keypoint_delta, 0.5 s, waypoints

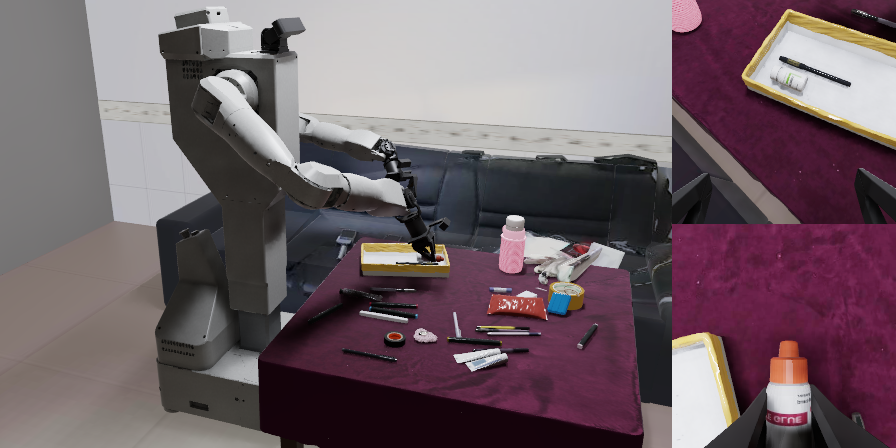R 310 777 1820, 48 87 -11, -32 5 -95, 24. L 258 691 2204, 29 65 -70, -93 0 -38, 89. Base. Head 0 60. Camera 880, 0 34 94, 100 0 0

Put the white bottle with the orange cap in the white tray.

R505502547499497517513498526 L500500500500500500500501500
